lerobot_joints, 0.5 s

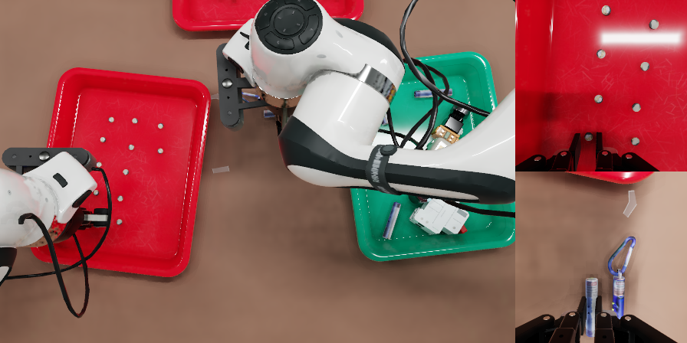R joints 12 58 39 -82 -42 125 -30, 528 -48 19, -1 0 -100, 100 6 -1, 13. L joints -16 14 -15 -150 11 163 -41, 349 286 21, 0 0 -100, -1 -100 0, 21. Camera 307 -18 865, 14 2 -99, -2 -100 -2
{"right_j1.pos": 12.2, "right_j2.pos": 58.1, "right_j3.pos": 39.2, "right_j4.pos": -82.0, "right_j5.pos": -41.8, "right_j6.pos": 125.1, "right_j7.pos": -30.3, "right_grip.pos": 14, "left_j1.pos": -16.0, "left_j2.pos": 14.4, "left_j3.pos": -15.3, "left_j4.pos": -150.5, "left_j5.pos": 11.0, "left_j6.pos": 163.1, "left_j7.pos": -41.2, "left_grip.pos": 23}

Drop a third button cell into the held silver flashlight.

{"right_j1.pos": 12.0, "right_j2.pos": 57.6, "right_j3.pos": 39.2, "right_j4.pos": -82.8, "right_j5.pos": -41.7, "right_j6.pos": 125.2, "right_j7.pos": -30.1, "right_grip.pos": 0, "left_j1.pos": -16.0, "left_j2.pos": 14.4, "left_j3.pos": -15.3, "left_j4.pos": -150.5, "left_j5.pos": 11.0, "left_j6.pos": 163.1, "left_j7.pos": -41.2, "left_grip.pos": 23}
